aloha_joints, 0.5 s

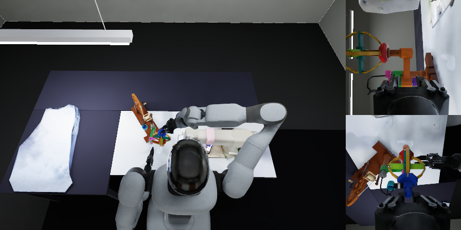R joints 57 63 -82 120 -66 36 -2, 338 118 352, 10 57 -81, -99 16 -2, 19. L joints -57 78 153 -108 86 2 -37, 301 193 114, 98 -19 1, 2 4 -100, 40. Camera -170 42 1427, 50 1 -87, 1 -100 0
[-1.002, 1.362, 2.671, -1.877, 1.506, 0.036, -0.654, 0.39, 0.993, 1.100, -1.434, 2.103, -1.159, 0.626, -0.027, 0.18]

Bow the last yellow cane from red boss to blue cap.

[-1.002, 1.362, 2.671, -1.877, 1.506, 0.036, -0.654, 0.40, 1.073, 1.345, -1.320, 2.247, -0.268, 0.056, -0.941, 0.00]
